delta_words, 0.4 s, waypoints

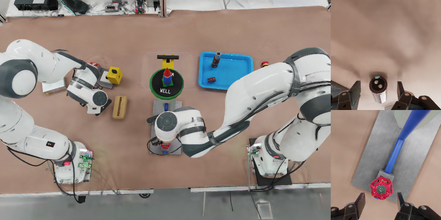R -13 992 225, -2 100 3, 93 1 37, 54. L -489 1102 528, -50 76 41, -63 0 -78, 61. Camera 1120, -2 93 37, 100 2 0

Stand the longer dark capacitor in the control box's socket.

R left 4 down 2 near 1 tipaway 1 cw 1 tipright 1 open 1 L right 0 close 1
